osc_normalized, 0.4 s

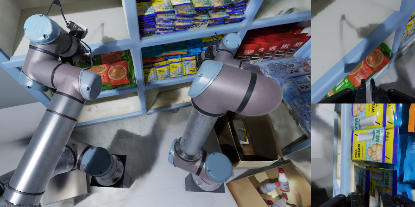R 636 -279 470, 40 11 -91, 88 24 42, 30. L 375 316 751, 47 1 -88, -43 -87 -24, 12. Camera -155 -2 1346, 48 3 -87, 5 -100 0

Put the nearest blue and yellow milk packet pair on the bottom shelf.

[0.091, 0.026, 0.009, 0.031, -0.113, 0.002, 0.32, 0.000, 0.000, 0.000, 0.000, 0.000, 0.000, 0.74]
